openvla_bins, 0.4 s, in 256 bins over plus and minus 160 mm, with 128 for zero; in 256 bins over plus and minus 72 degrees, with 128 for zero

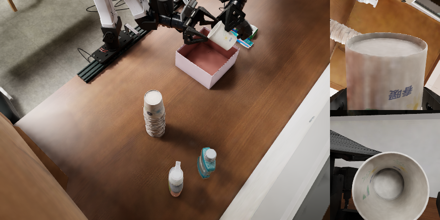R 157 -277 839, 88 37 -29, -46 77 -43, 92. L 194 -263 835, -45 80 -39, 41 -21 -89, 69. Camera 871, 0 -46 -89

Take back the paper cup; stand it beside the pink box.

129 128 128 128 128 128 245 128 128 128 128 128 128 169
